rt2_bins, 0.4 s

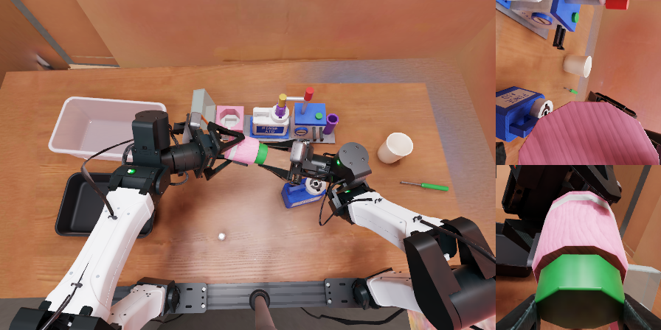R 310 -5 219, 27 96 0, 93 -26 25, 45. L 321 70 240, 33 -86 -38, 19 -34 92, 85. Camera 68 36 801, 35 0 -94, -3 -100 -1

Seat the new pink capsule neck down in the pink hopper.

0 128 128 128 128 128 128 255 129 128 128 131 125 129 136
